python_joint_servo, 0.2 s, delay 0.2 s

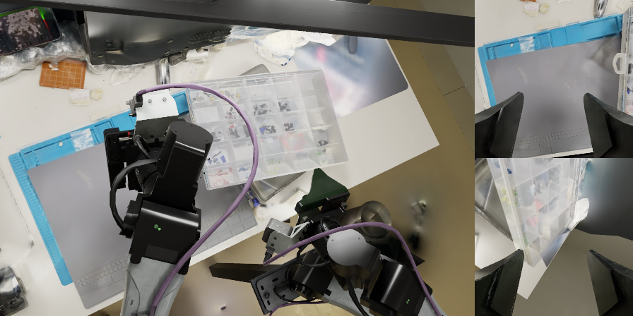R joints 33 21 39 -55 30 -64, 181 -248 217, 85 -5 -52, 51 -13 85, 74. L joints -37 90 88 -46 -21 -18, 350 30 242, 71 -8 -70, -16 -99 -5, 70. Camera 209 135 936, 10 -35 -93, -39 -88 28
right.servo_j([0.575, 0.368, 0.676, -0.954, 0.528, -1.109])
right.gripper.move(0.074)
left.servo_j([-0.646, 1.572, 1.529, -0.802, -0.372, -0.318])
left.gripper.move(0.070)

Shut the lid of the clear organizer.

right.servo_j([0.587, 0.356, 0.674, -1.047, 0.581, -1.056])
